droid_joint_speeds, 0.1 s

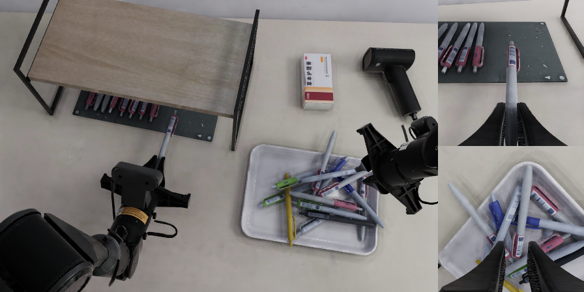R joints 0 101 -61 17 45 44, 349 -255 102, 20 22 -95, -78 -55 -29, 19. L joints -39 121 -29 -28 -60 0, 362 132 59, 89 -17 -42, -19 -98 0, 9. Camera 81 0 877, 37 2 -93, 5 -100 0

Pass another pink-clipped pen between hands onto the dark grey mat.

[-0.22, 0.17, -0.06, 0.14, -0.06, -0.21, 0.80, 0.45, 0.41, -0.63, 0.33, 0.14, 0.06, 1.00]
